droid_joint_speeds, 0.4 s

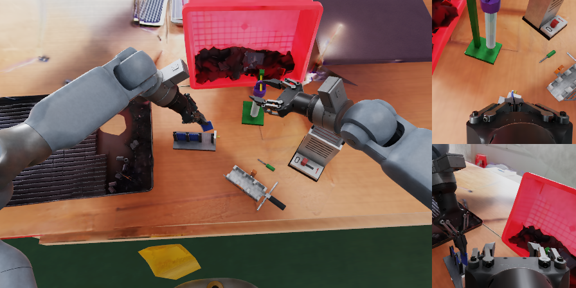R joints 21 23 -58 103 72 -19 -9, 611 -142 261, 65 60 -47, 72 -68 13, 55. L joints -32 -64 77 -64 -59 32 53, 595 0 122, 0 -52 -85, -98 -18 11, 3. Camera 155 0 901, 43 -3 -90, -5 -100 1

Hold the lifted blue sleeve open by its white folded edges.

[-0.17, 0.07, 0.00, 0.08, -0.46, 0.30, -0.06, 0.45, 0.04, 0.17, 0.01, -0.12, -0.49, 0.08, -0.33, 1.00]
